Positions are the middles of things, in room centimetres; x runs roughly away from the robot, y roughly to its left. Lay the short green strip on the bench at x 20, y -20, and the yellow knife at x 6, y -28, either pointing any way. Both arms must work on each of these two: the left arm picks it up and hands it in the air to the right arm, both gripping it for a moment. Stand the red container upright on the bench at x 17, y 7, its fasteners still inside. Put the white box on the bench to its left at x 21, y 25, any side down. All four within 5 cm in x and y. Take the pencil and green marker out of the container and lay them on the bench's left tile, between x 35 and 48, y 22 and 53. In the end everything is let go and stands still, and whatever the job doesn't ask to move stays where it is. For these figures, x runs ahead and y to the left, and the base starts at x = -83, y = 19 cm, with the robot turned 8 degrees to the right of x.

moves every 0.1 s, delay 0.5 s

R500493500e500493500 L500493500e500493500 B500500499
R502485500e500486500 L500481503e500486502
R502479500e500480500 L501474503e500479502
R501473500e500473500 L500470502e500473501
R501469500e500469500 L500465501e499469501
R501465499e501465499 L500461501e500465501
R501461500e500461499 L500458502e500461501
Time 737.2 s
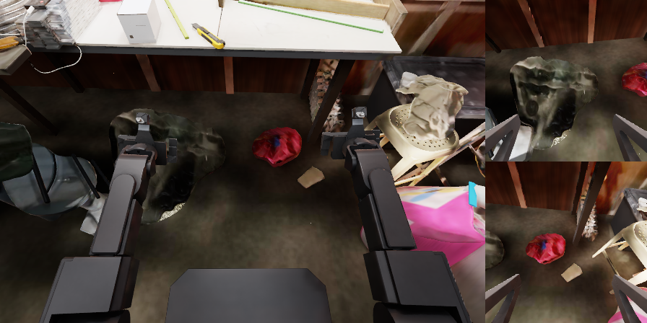C559 R573630349510552585599488496099e577609231 L434633347490554584599515502099e429608229

R500457501e499457499 L501454503e501457501
R501456501e499453499 L502453503e502454501
R501456501e499449499 L502454503e502450500
R503455502e499445499 L500453503e502446500
R503455502e498442499 L499453503e502442500
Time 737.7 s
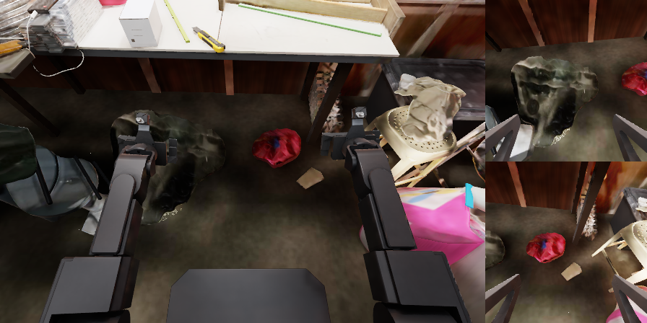C559 R576627352510553584599488495099e579606234 L437630350490555583599515501099e432606233

R502454503e497438499 L499453503e503438499
R502453503e495434499 L500452503e505435499
R502460504e494438499 L500459503e506438499
R502467503e493441498 L499464504503501501500e507441499
R503467502e493437497 L499464504e507437499
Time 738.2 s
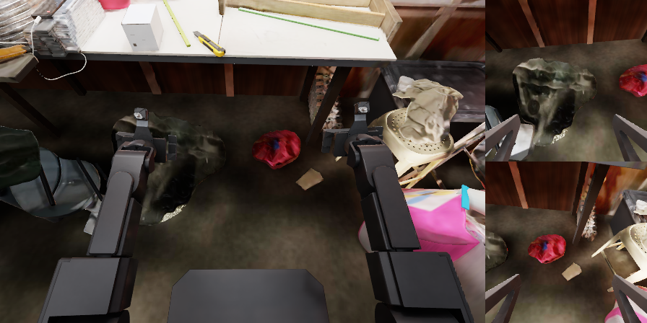C558 R576623353509554584599488497099e582607236 L437627349489556582599514503099e433606233

R502469502e493440497 L498468503e507440499
R502465502e493436497 L499464503e507436499
R502469502e493439497 L498467503e507439499
R502464502e493435497 L498463503e507435499
R503468502e493438497 L498466503e507438499
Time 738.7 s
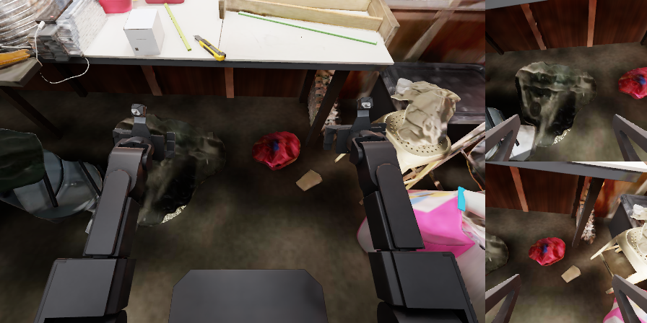C559 R574618347509552585599488496099e581604230 L437622345490555583599515503099e430604228

R502470503e493441497 L498468503e508441499
R503470502e493440497 L499467503e508440499
R503472501e493443497 L498470503e508443499
R503475501e493446497 L499473503e508446499
R503479501e493449497 L499475502e508449499
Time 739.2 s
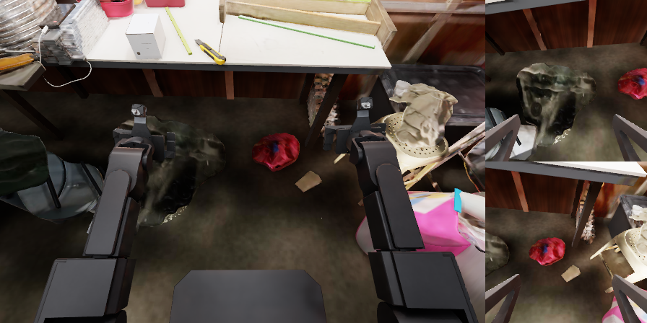C558 R575619353509553584599488497099e582605236 L437623350489555583599515503099e431605233

R502482500e493452497 L499479501e508452499
R502482500e493455497 L499481501e507455499
R502482500e494458498 L498481501e506458500
R502482500e494461498 L499481501e506461499
R500483499e494464498 L499481500e506464499
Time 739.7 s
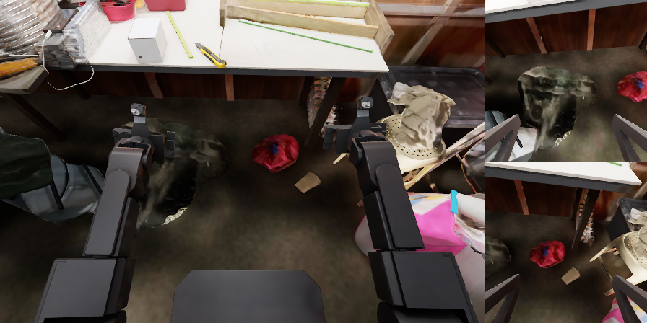C559 R573620348509551585599488497099e580606231 L435623345489553584599515503099e429606228

R499483500e494467498 L499482500e505466499
R499483500e495469499 L500483500e505469499
R500483499e497472499 L502484500e505472500
R500483499e498475499 L503483500e505475500
R500483499e498478499 L503483500e504478500
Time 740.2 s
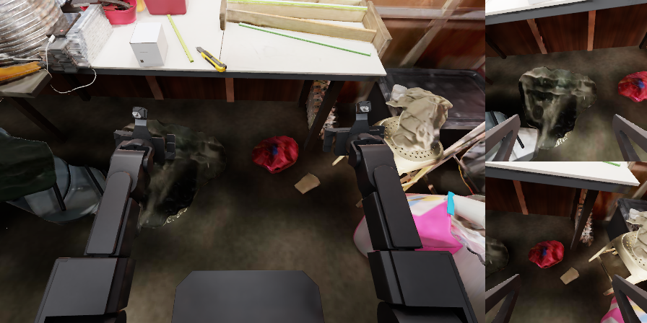C559 R575624348511552585599488495099e578607230 L435626347491554584599515501099e428606230

R500485499e499480499 L501483500e502480500
R500487499e499483499 L500485500e501483500
R500490499e499486499 L501488500e501486500
R500492499e499489499 L501491501e501489500
R499495499 L501494500
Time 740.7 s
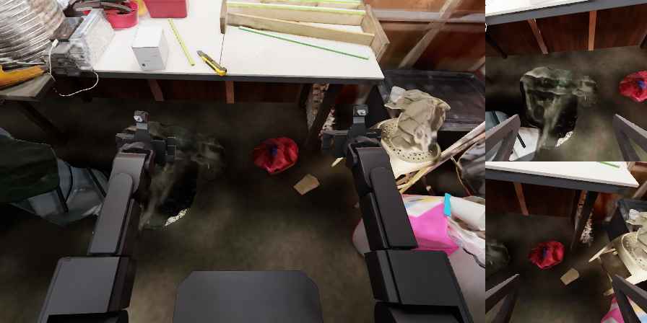C558 R575625354508552585599488497099e581605236 L435628349488554583599516504099e432605231

R499497500 L501496501
L501497501
L501497501
L501497501
L501497501
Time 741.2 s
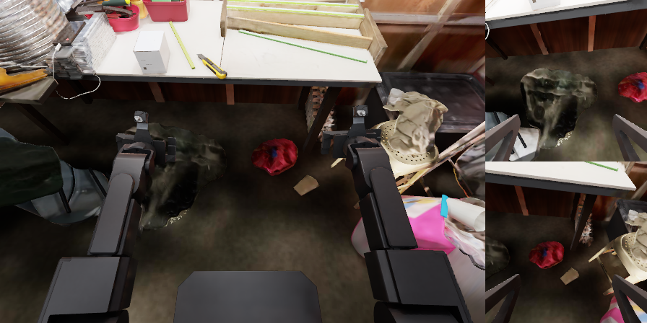C559 R574626352509552585599488497099e579606234 L434629348489554584599516503099e431606231

L501497501
L501498500
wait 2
R490494494499494499460 L496496494499498499460
R481489489497488499460 L493492487499496498460
R472479483497482498462 L489486479500494497460
R469471481497478497482 L487485470499493497479
R465467479498476497500 L486485464498492496495
R462467478498475497500 L485480463499492495500
R461469477497475497500 L484477463499491495500
R462469478497475497500 L483478462499490496500
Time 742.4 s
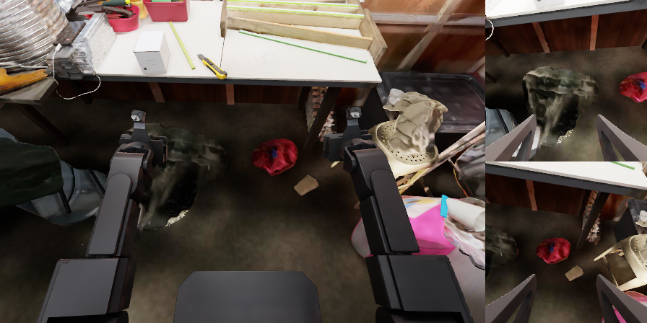C559 R570624349500556583599488509058e582604232 L434625347487555583599515506056e433604230

R462467480498475497500 L484478463499491495500
R462463484499475497500 L485479461499491495500
R461464483498475497500 L482478462499490496500
R462467483498475497500 L484479462499491495500
R461468482498474497500 L484478463499491496500
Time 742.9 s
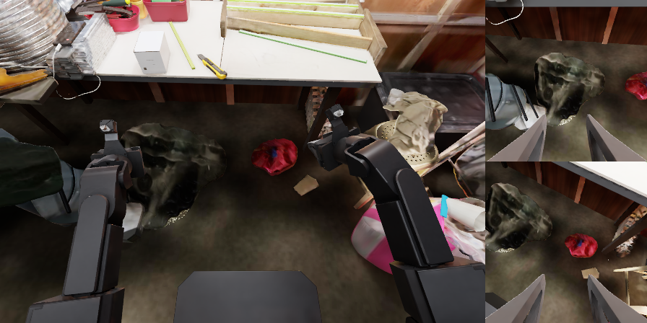C559 R549614336467565569585489551046e593600232 L425619330477560576597511520042e434604217

R463469481498475497500 L483479462498491497500
R462469481498475497500 L485480466499492497500
R462471480497475497500e509469555 L487482469500493496500
R464473484498477498500e509465555 L489485473500494497500
R475480486499480495500 L490487476499494498500
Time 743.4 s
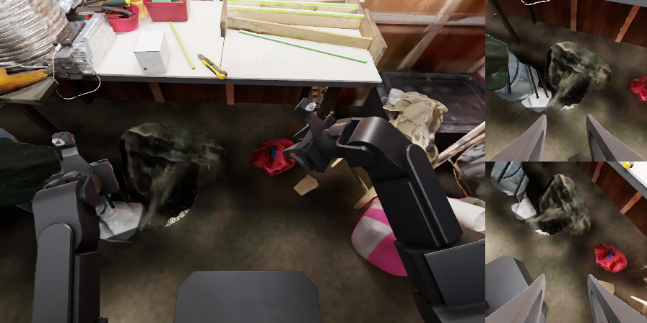C559 R528601323443571541553493584046e597595245 L416611312470566569593505536042e435602205

R483486490498486497500 L493489481499496498500
R483489493498489498500e502474531 L495490485500497499500
R490492498498494499500e505478522 L497494490
R502496503501498497500 L499496494
R508501504 L500498496
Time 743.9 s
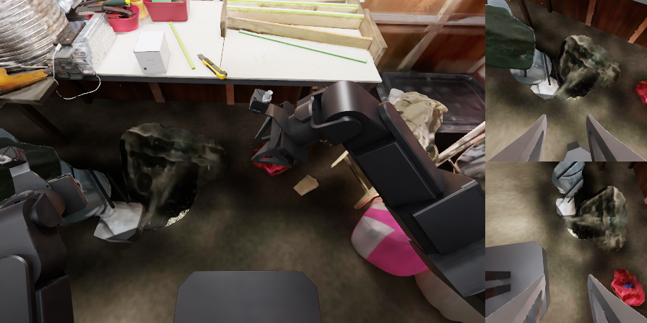C559 R508588312434575509512498599046e598586268 L408604298464570562587501549042e436600196

R506501503 L500498497
R506501503 L500498497
R506501503 L500498497
R504500502 L500498497
R502498501 L501498498
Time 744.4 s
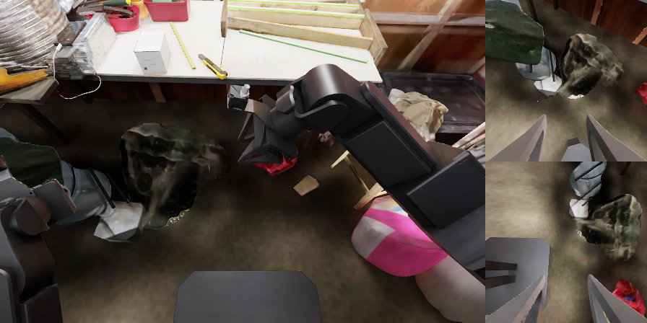C559 R501584308435576499498499600046e597579278 L407601294463571560586500552042e436600194

R501498500
R501498501
hold
hold
hold
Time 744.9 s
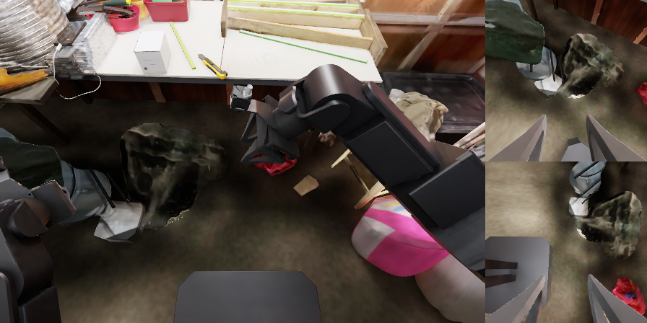C559 R503585309436577499499500600046e598579278 L407601293463571560585501552042e436599193

B505499499
B510499498
B514498498
B518498498
B520497498
B520497498
B520497498
B520497497
B520497497
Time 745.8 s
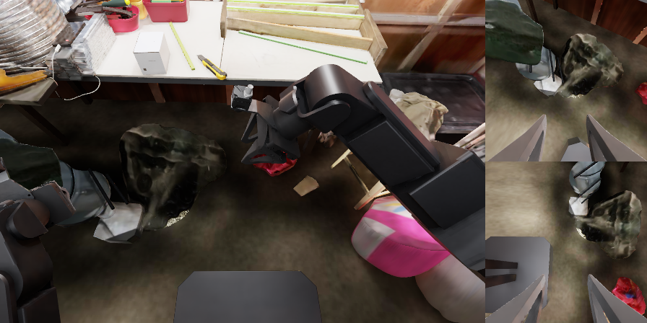C559 R503585309436577499499500600046e598579278 L407601293463571560585501552042e436599194

B520497498
B520497498
B520497498
B520497497
B520497497
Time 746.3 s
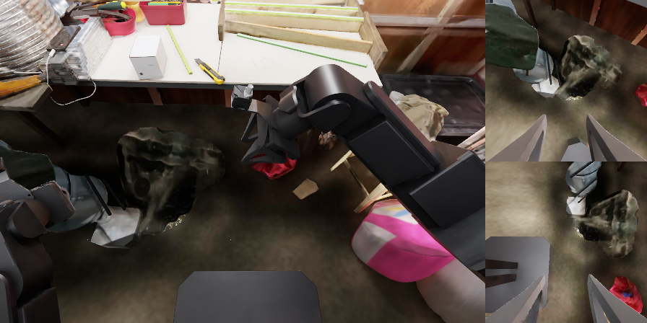C559 R499588308436577499499500600046e594581277 L403604292463571560585501552042e432602192

B520497498
B520496498
B520496498
B520496497
B520497497
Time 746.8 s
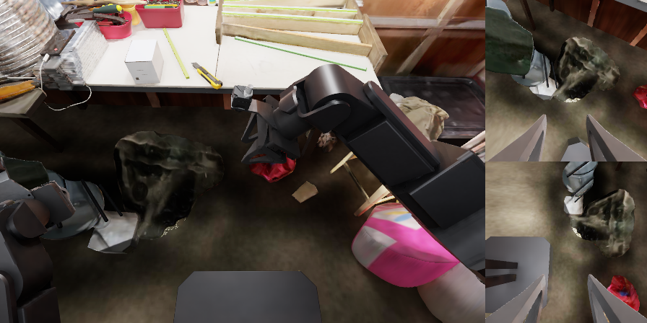C559 R501589306436577499499500600046e596583275 L405606289463571560585501552042e434604190

B520497498
B520497498
B520497498
B520497497
B520497497
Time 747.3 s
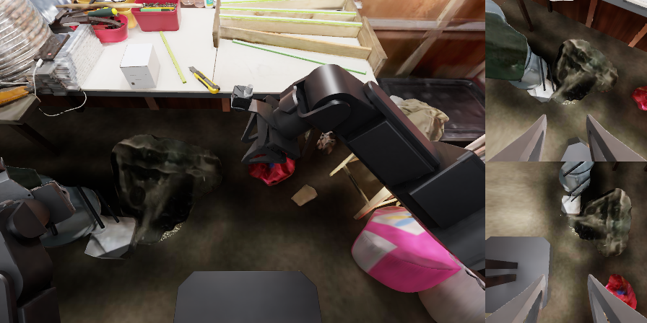C559 R502588310436577499499500600046e597581278 L406604294463571560586501552042e435602194

B520497498
B520497498
B520497497
B520497497
B520497498
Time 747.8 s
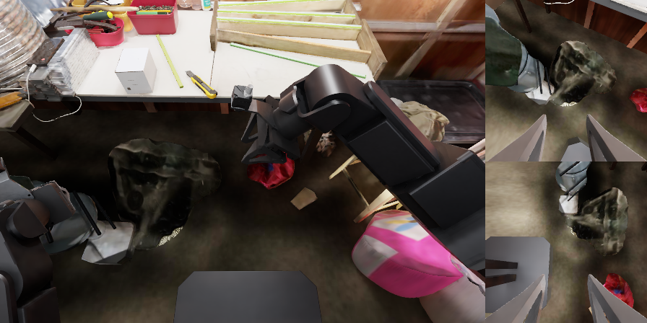C559 R501587303436577500499500600046e595580271 L404603287463571560586501551042e433601187

B520497498
B520497498
B520497497
B520497497
B520497498
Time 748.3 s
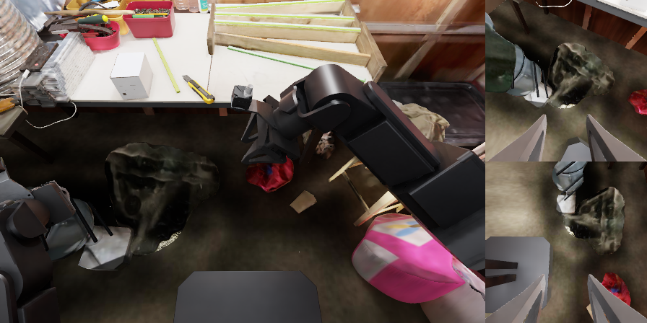C558 R502584309436577500500500600046e597577277 L406600294464571561586501551042e434598194

B520496498
B520496498
B520496498
B520497497
B520497497
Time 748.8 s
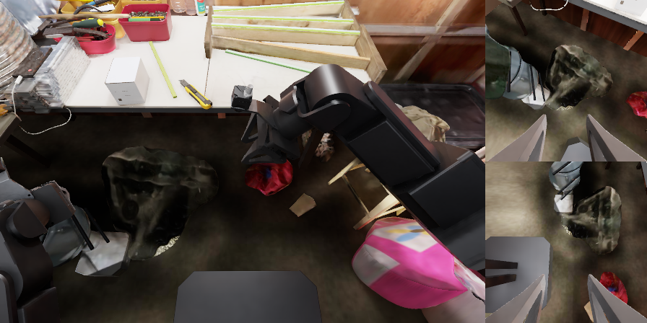C559 R501588310436577499498500600046e596582280 L405605292462571560585501553042e435603193

B520497497
B520497498
B520497498
B520497498
B520497498
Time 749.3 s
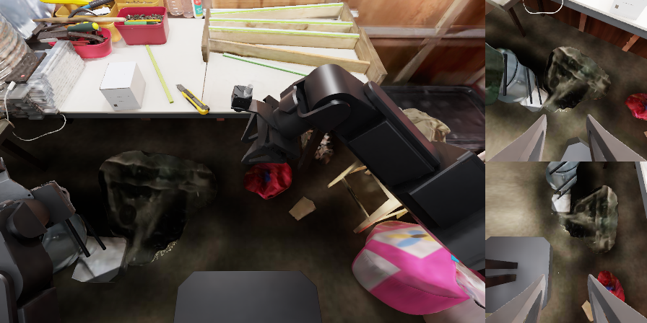C559 R502588309436577499499500600046e597582277 L406605293463571560586501552042e435603193

B520497497
B520497497
B520497497
B520497498
B520497498
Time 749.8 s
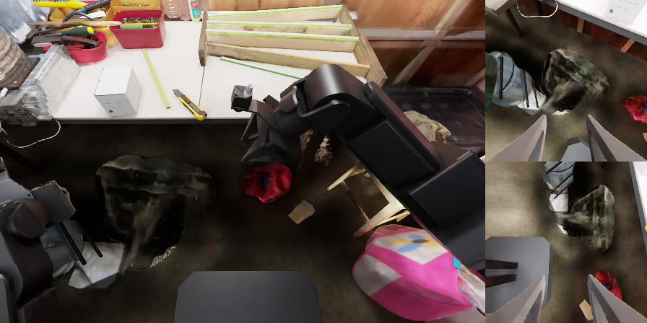C559 R502587312436577499498500600046e597581281 L406604295463571560585501552042e436602196

B520497498
B520497498
B520497497
B520497497
B520497497
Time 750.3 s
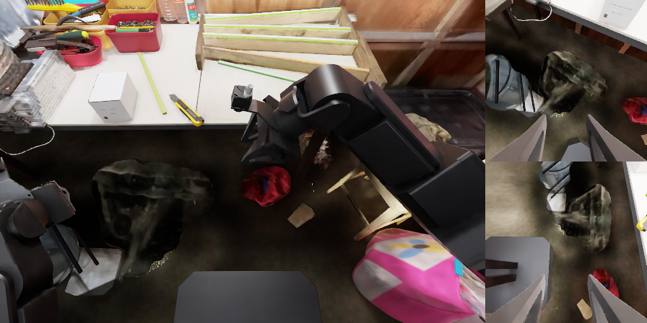C559 R503583306436577499499500600046e598577275 L406599289463571560585501552042e436597190

B520497498
B520497498
B520497498
B520496498
B520496497
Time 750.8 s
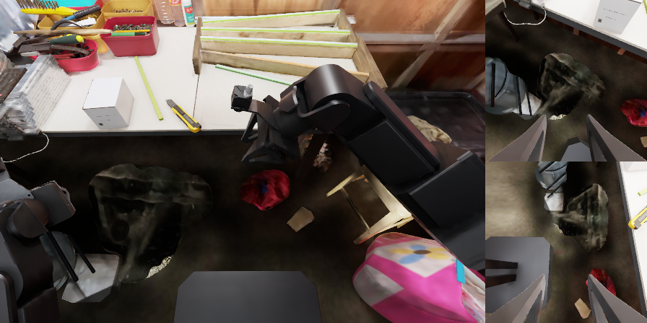C559 R501586310436577499498500600046e596580280 L405603293462571560585501553042e435601194

B520496497
B520497497
B520497498
B520497498
B520497498
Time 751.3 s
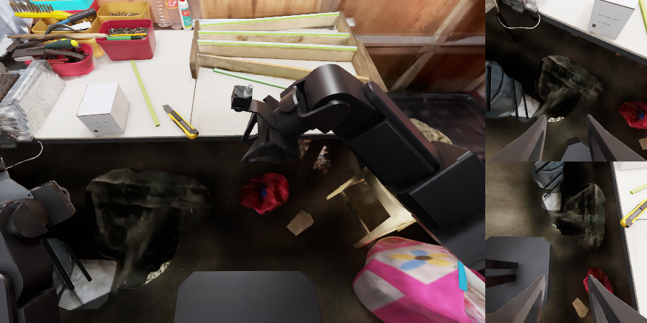C559 R499588308436577499499500600046e594582277 L403605292463571560585501552042e432603192

B520497497
B520497498
B520497498
B520497498
B520497497
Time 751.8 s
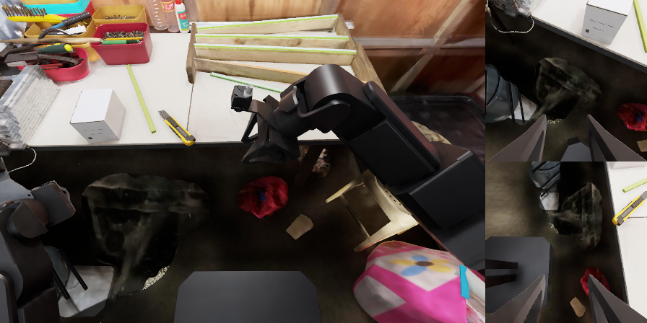C559 R499584310436577499498500600046e594578279 L403600293463571560585501552042e433598193

B520497497
B520497498
B520497498
B520497498
B520497497
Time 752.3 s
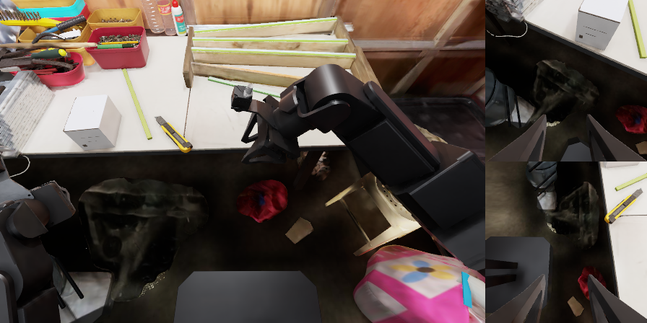C559 R501586308436577500499500600046e596579276 L405602292463571560586501552042e434600193

B520497497
B520497498
B520497498
B520497498
B520497497
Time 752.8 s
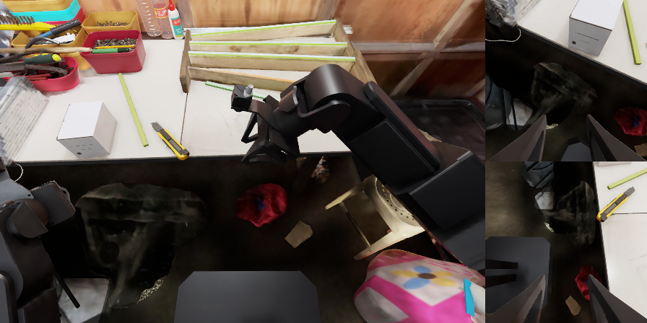C559 R499587303436577499499500600046e594581272 L403604287463571560586501552042e432602187

B520497497
B520497498
B520497498
B521497497
B521496497
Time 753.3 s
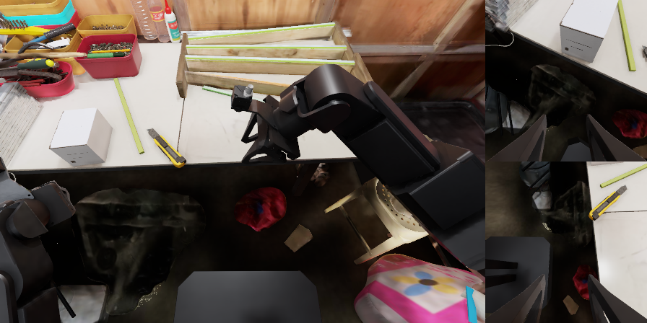C559 R501586308436577499498500600046e596580277 L405603291463571560585501552042e434601192

B521496498
B520496498
B520497498
B520497497
B520497497
